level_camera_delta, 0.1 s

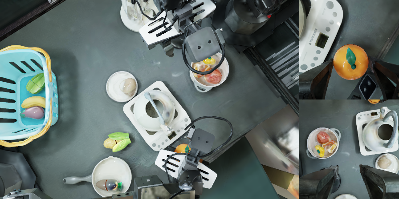R 68 488 190, 16 95 -27, -87 1 -49, 35. L 101 651 -74, 16 95 29, 92 -3 -40, 59. Camera 703, 0 99 14, 100 0 0

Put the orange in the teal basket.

R500500500500500500501 L487448499501502497459
